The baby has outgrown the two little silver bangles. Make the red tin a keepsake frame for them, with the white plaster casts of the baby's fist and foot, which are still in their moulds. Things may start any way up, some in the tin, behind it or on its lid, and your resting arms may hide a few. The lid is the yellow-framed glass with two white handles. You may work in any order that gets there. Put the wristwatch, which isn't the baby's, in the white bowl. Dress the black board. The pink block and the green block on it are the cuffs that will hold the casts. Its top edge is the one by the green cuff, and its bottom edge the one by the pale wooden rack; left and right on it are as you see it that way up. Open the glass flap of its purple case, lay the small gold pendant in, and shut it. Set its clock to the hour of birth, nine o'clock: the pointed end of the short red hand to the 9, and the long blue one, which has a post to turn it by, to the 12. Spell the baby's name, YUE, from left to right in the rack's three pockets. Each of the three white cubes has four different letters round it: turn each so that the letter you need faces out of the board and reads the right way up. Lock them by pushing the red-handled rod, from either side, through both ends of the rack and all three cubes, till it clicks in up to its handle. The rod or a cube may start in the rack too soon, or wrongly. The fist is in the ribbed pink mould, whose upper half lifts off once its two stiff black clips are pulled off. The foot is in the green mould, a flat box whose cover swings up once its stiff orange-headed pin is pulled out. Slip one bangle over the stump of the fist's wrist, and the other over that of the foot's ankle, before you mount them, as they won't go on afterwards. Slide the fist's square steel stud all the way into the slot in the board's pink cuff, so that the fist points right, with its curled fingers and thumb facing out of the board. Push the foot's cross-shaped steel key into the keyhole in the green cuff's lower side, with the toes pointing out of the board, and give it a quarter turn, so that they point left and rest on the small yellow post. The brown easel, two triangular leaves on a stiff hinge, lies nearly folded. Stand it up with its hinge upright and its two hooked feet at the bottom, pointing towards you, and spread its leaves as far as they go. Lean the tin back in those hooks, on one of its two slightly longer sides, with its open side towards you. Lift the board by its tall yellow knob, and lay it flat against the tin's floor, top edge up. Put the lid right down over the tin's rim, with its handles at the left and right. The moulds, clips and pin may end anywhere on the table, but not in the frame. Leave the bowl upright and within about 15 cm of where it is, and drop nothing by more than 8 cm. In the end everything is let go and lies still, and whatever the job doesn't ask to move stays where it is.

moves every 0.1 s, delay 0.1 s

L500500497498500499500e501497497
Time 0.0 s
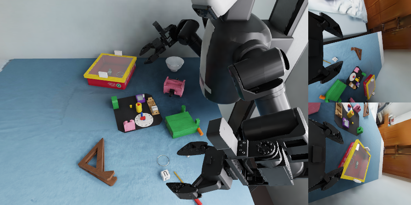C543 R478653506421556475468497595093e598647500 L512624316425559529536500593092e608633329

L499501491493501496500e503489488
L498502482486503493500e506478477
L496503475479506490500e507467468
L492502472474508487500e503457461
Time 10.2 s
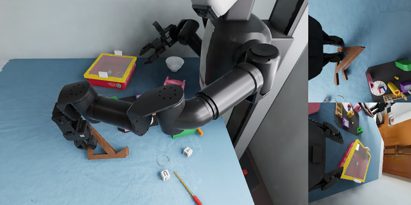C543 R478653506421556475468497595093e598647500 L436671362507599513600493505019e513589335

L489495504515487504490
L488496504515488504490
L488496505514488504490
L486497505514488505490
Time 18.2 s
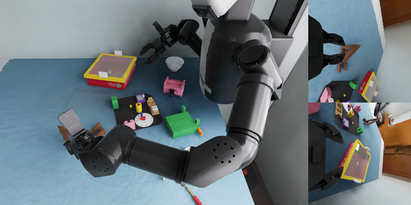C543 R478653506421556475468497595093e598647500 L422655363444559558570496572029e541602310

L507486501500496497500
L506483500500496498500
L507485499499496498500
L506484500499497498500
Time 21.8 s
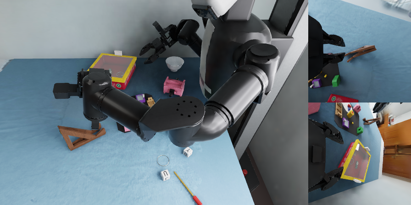C543 R478653506421556475468497595093e598647500 L441652376476597504480491598024e520587324

L498512507497495499500
L498512507498495499500
L499510504498496499500
L498509502498497499500e495493505
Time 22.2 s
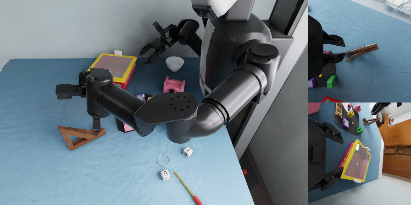C543 R478653506421556475468497595093e598647500 L440656379477597500473494596024e518587327

L497509503498497500500e495491505
L497507501498496500500
L498507503498497500500
L498506504498498500500
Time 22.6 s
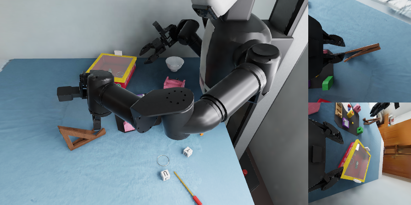C543 R478653506421556475468497595093e598647500 L440659380478598497469496595024e516586329

L499507502499498500500
L498506501499497500500e497494504
L498506501e496493504
L498503501498499500500
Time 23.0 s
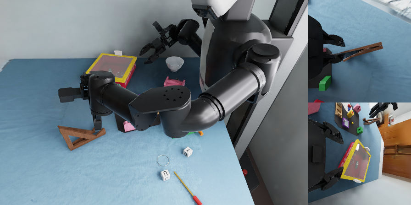C543 R478653506421556475468497595093e598647500 L439662382479598495466497594024e515586331

L498503500499498500500
L498503501
L499503501499498500500
L499504501
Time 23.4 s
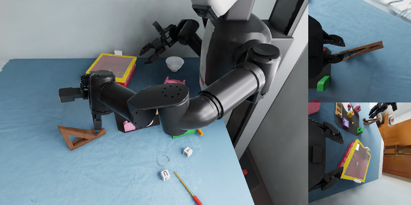C543 R478653506421556475468497595093e598647500 L439663382479598494464498593024e514585332

L499503501
L498503499499498500500e498494503
L498503499e497493503
L498501499
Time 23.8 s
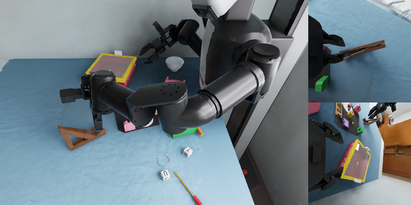C543 R478653506421556475468497595093e598647500 L439665383479598494463498593024e514585333

L498501500
L498501501499499500500
L498502500
L499502500499498500500
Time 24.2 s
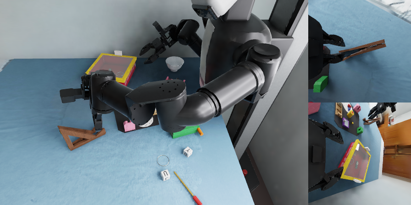C543 R478653506421556475468497595093e598647500 L438665383479598492462499593024e513584334

L499502500
L499503501
L499503501
L499502499
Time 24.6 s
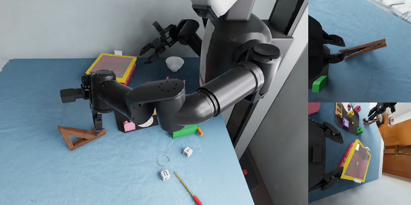C543 R478653506421556475468497595093e598647499 L438666384479598492461500592024e513585335

hold
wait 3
R494498486496502502500
R488497472491504504500
R486495465489504505500
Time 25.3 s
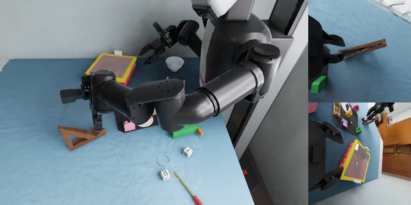C543 R476653503419553475471500596093e597648497 L438666384479597491460500592024e513585335

R486495466491503504493e499502483
R485496465492501504493e502500496
R486498465492500504494
R492500479495500502500
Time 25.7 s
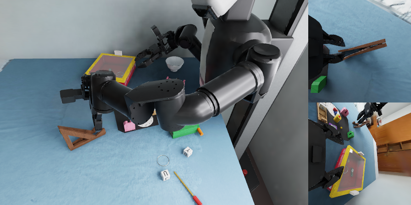C543 R470651489415544472474511596088e596649489 L438666384479597491460500592024e513585335

R492502479497498501481
R487500472496498501482e494501502
R485499464495497502486e492502501
R491500479497498501494
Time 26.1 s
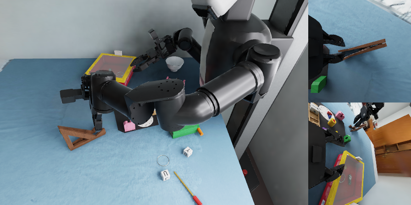C543 R466651478414541468472517595072e596649488 L438666384479597491460500592024e513585335

R491502478498497501480
R486501472498496501481e490502508
R485501464497494501485e486502511
R490500478499496501494
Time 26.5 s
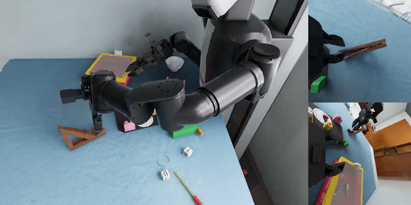C543 R461651468416538462468520593053e592650489 L438666384479597491460500592024e513585335

R491502478500496501480
R487502472500495501481e485501513
R485503465499493501486e480501516
R490502478500495501495
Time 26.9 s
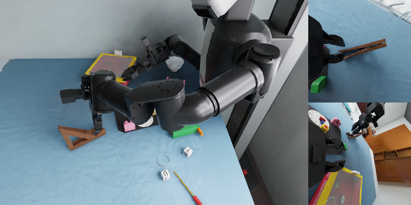C543 R457652457418537456461520590035e587651493 L438666384479597491460500592024e513585335

R491504478501495500488
R488504471502494500489
R486504465502493500491e473499515
R491502478501495500500e482497519
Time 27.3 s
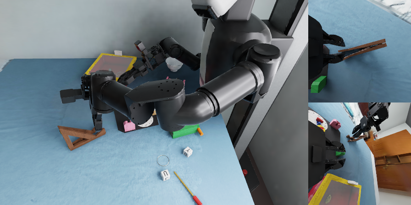C543 R452654446421537451454519587024e580651495 L438666384479597491460500592024e513585335

R492504480502495501500
R489506472503494500500
R488507464504492500500
R491502478502495501500e478496509
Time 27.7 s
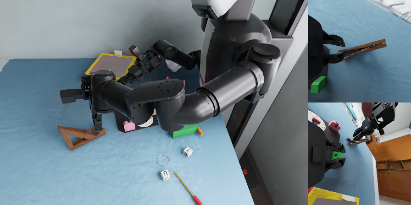C543 R449656437425538446448517584022e572650499 L438666384479597491460500592024e513585335

R493504477503495500500e478495509
R491510472505494499500
R489508464505492500500
R493505477503495500500
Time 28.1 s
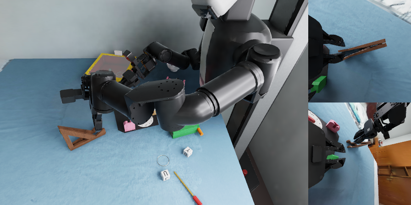C543 R445659425430542442441512580022e561648500 L438666384479597491460500592024e513585335

R494505477504495500500
R492509471506494500500e471491499
R492508466506493500500e468489498
R494505479504495500500
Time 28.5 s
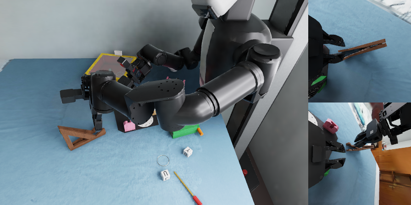C543 R443662414435546439435508575022e552646498 L438666384479597491460500592024e513585335

R495505483503496500500
R496506482504497500500
R497504482504497500500
R497503485503497500500e484492500
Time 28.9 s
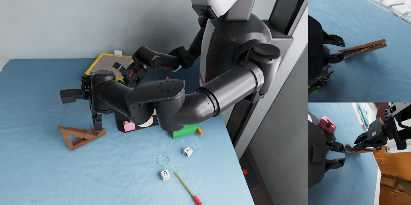C543 R441664406438549439431504572022e545643496 L438666384479597491460500592024e513585335

R497504490502498500500e485492504
R497503493502498500500
R499503494
R499502494502499500500
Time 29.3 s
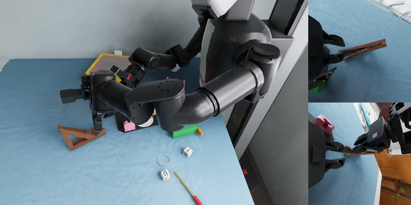C543 R440666402440551438429502570022e540641496 L438666384479597491460500592024e513585335

R499502493
R498501493502499500500e490493503
R498502494e489492505
R498500498
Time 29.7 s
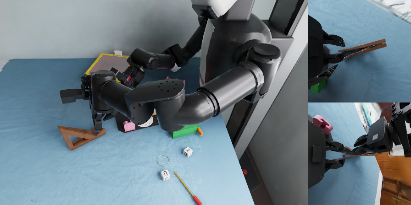C543 R440667400441553439428501569022e537640495 L438666384479597491460500592024e513585335

hold
hold
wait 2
R497505498 L499503500500496500500
R495509496 L498506500500493500500
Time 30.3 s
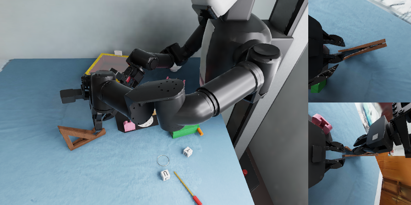C543 R439667399441553439428500569022e536639496 L438666384479597491459500591024e513585335

R495512495 L499508500500493500500
R495510495 L500507500500494500500
R496508496e494495502 L500506500500495499500
R496506496e492494503 L500506501500495499500
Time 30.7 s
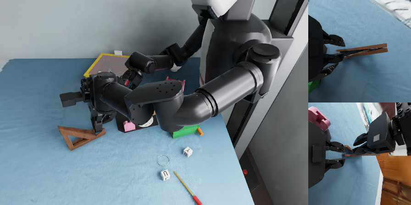C543 R437671397441553439428500569022e535638494 L437669383480597489451500587024e512587336

R495506497 L499507501500495500500
R495505496 L499508501500495500500
R496504496 L499507500500496500500
R496503496 L499506499
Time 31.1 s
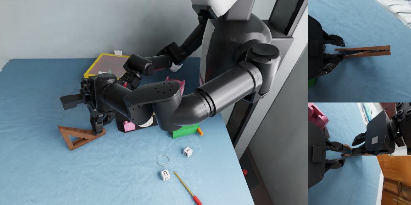C543 R435673396441553439428500569022e533637494 L436672383481597487445500583024e512588338

R497503496 L499505499
R498503495e493494502 L500505499
R497502496e492493504 L500505500500499499500
R496503499 L500505500
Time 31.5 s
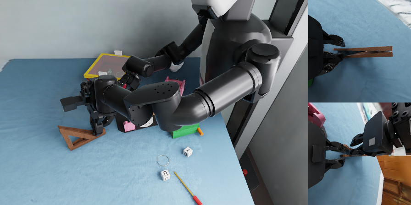C543 R434674394441553439428500569022e531636494 L436674383481597487443500582024e512589338

R497502499 L500504500
R499502498 L501504500
L501503500
Re495495504 L501503500
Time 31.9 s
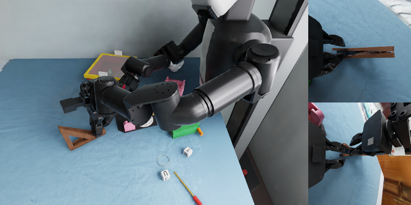C543 R433675394441553439428500569022e530635494 L435675383482597487443500582024e511590339

Re494494505 L500503500
R498501501 L500503500
L500503500
L500503499
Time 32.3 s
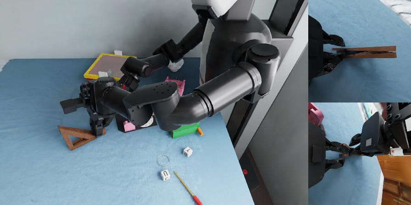C543 R433675394441553439428500569022e529633495 L435676383482597487443500582024e511590340

R499500499 L500503499
L500503500
Re495495504 L501503500
Re495494505 L501503500
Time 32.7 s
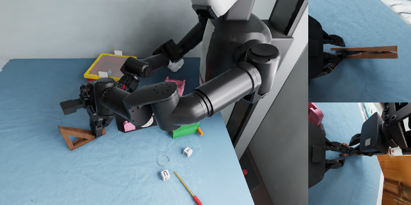C543 R433675393441553439428500569022e528633495 L435677383482597487443500582024e511591340

L500503500
L500503499
hold
R500500500500500500479 L501501500500500500477
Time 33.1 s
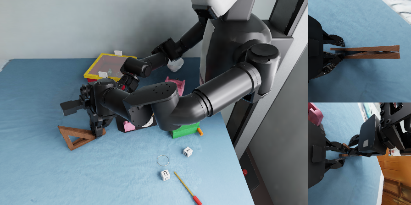C543 R433675393442553439428500569022e527632496 L435678383482597487443500582024e511591340

R500500500500500500479 L500500500500500500477
R500500500500500500487 L501500500500501500485
R500500500500500500491 L501500500500501500491
R500500500500500500491 L501500500500500500491
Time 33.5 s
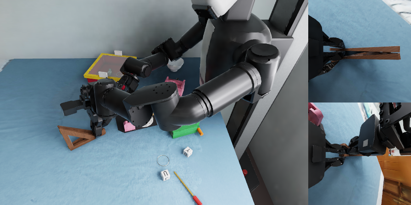C543 R433675393441553439428500569010e527632496 L435678382482597487443500582010e511591340

R500500500500500500491 L501500501500500500491
hold
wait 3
L503500495501506500491
L506500490500512500491
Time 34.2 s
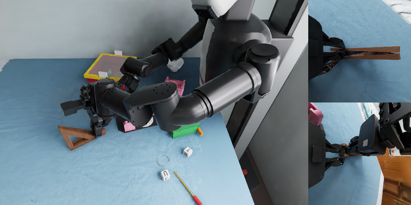C543 R433675393442553439428500569010e527632496 L435678382481597487444500583010e512591339

L507500488500512500491
L506500488500512500491
L506500487500513499491
L505500487500512499491
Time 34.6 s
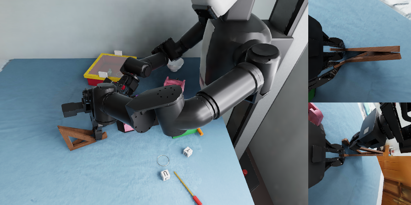C543 R433675393442553439428500569010e527632496 L437678378479597491460500591010e514589334

Re496495504 L504500487500512500491
Re495494504 L504500486500513500491
L503500487500512499491
L502500486500512499491
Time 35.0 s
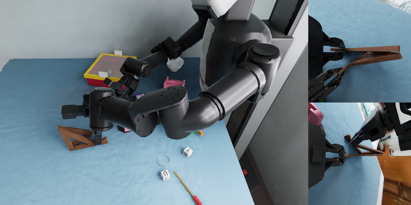C543 R433675393442553439428500569010e526631497 L439678372478597495477500597010e516587330

L501500485500513500491
L501500486500512500491
L501500485500512500491
L500500484499512500491
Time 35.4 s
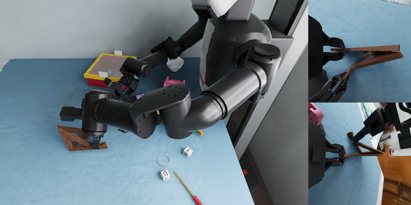C543 R433675394441553439428500569010e526630497 L439678368477597500496499600010e516584329

L500500485499511499491
Re496495503 L499500486499511499491
Re496495504 L498500486500510500491
L499500488500509500491
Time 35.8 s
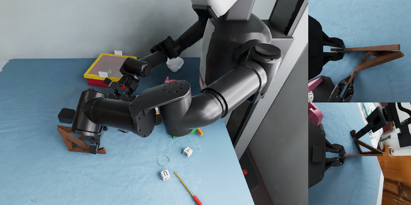C543 R433675393441553439428500569010e525630498 L439678363477597503511500599010e516582329

L499500489499507499491
L498500489499507499491
L498500490499507500491
L498500491499506500491
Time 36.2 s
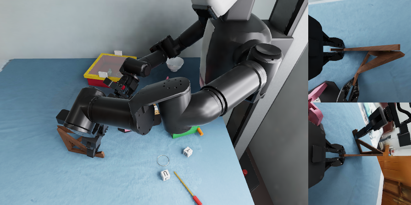C543 R433675394441553439428500569010e525629498 L438678359478597506525499597010e515580330

L498500491499505500491
L498500492500505500491
L498500492500505500491
Re496496503 L499500493499503500491
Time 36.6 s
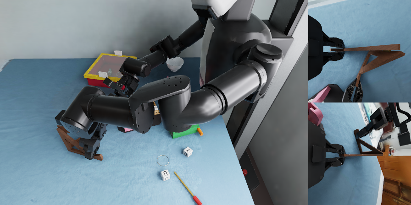C543 R433675394441553439428500569010e525629498 L437678357478597508533499594010e515579330

Re496495503 L499500493499502500491
L499500494499503500491
L499500494499503500491
L499500494499503500491
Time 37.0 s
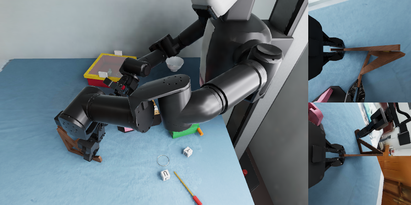C543 R433675393441553439428500569010e524628499 L437678355479597509537499593010e515579330

L498500495499503500491
L498500496
L499500496500502500491
L499500496
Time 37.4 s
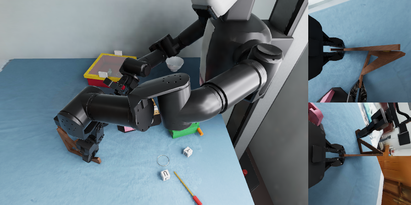C543 R433675393441553439428500569010e524628499 L437678354479597509540500591010e515578330

L499500496500502500491
L498500495499503500491
L498500495
L498500495499502500491
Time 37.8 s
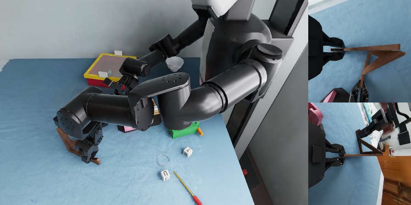C543 R433675393441553439428500569010e524628499 L436678354480597510544499590010e515578330

Re496495503 L498500494
Re496495503 L498500493499502500491
L498500493
L498500493
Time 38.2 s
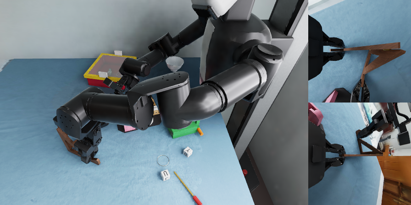C543 R433675393442553439428500569010e523627500 L436678354481597512547499588010e515577331

L498500494
L498500494
L498500494
L498500494
L498500493
L499500494
L499500494
L499500494
L499500494
L499500494
L499500494
L499500494
R500500500500500500514 L499500496499500501514
L500500498
R500500500500500500512 L500500498499500500512
